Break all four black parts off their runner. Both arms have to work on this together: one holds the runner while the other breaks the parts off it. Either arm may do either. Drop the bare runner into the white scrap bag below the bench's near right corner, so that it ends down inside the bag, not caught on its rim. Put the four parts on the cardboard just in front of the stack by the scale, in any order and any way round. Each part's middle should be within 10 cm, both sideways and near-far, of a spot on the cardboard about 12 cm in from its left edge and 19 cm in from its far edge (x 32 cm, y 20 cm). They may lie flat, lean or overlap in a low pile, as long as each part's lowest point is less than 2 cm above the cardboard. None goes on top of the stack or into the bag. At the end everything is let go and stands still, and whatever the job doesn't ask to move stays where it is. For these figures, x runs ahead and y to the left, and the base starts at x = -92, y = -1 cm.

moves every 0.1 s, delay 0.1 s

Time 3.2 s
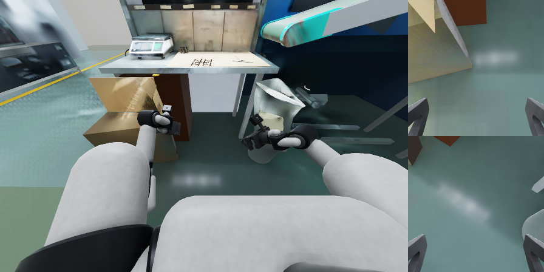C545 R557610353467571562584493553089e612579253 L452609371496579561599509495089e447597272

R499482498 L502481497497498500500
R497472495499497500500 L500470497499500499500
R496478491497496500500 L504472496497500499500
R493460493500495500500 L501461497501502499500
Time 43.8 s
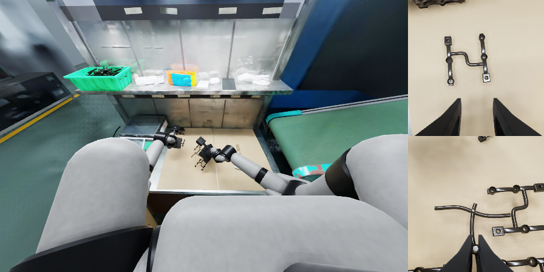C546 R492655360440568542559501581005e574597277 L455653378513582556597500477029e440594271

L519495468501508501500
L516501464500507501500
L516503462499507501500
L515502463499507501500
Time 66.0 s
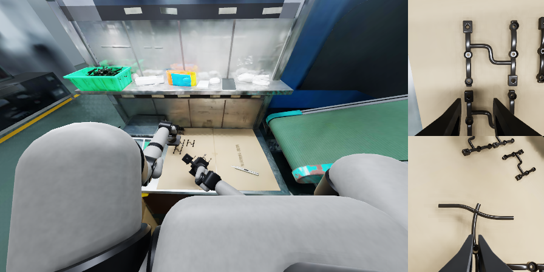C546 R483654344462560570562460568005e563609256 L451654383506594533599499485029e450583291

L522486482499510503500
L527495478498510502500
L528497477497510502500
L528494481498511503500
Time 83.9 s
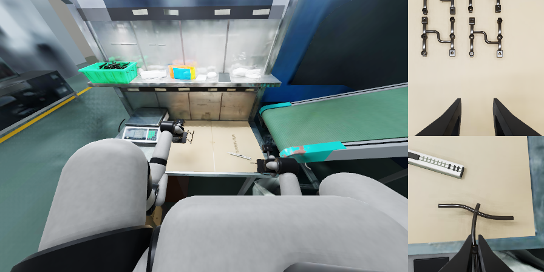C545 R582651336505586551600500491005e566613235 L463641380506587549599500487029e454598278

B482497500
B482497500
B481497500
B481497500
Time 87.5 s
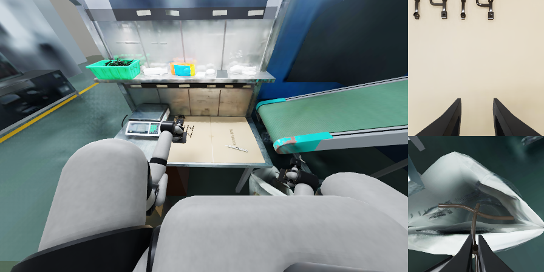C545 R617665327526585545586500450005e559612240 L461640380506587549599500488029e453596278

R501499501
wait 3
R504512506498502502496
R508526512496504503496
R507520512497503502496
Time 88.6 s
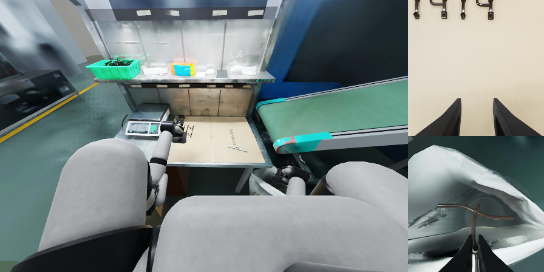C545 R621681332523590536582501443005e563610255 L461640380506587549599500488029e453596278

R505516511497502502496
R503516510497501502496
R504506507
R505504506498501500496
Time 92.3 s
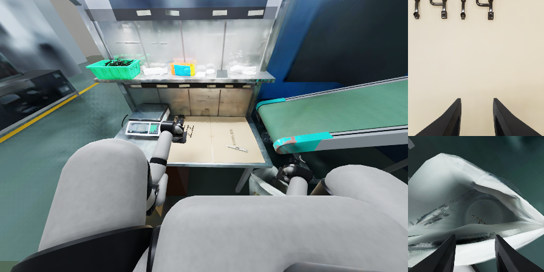C545 R619671330527588538582500443036e558612250 L461640380506587549599500488029e453596278

hold
hold
hold
hold
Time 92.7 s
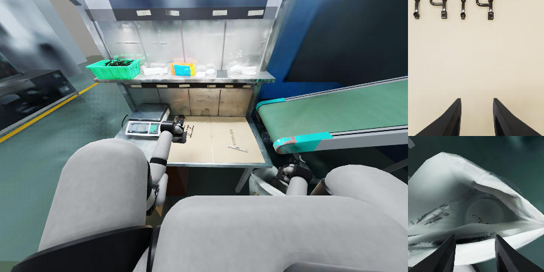C545 R619671330527588538582500443036e558612250 L461640380506587549599500488029e453596278

hold
hold
hold
hold
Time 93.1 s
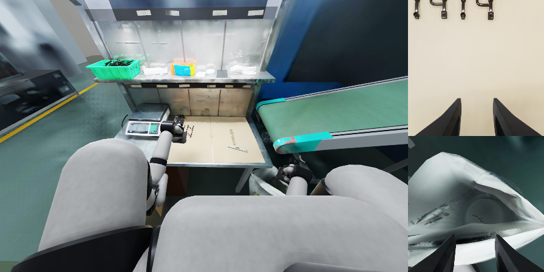C545 R619671330527588538582500443036e558612250 L461640380506587549599500488029e453596278

hold
hold
hold
hold
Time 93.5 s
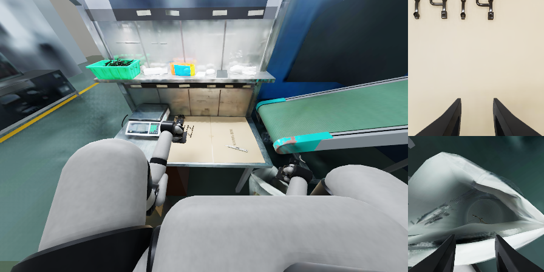C545 R619671330527588538582500443036e558612250 L461640380506587549599500488029e453596278

done
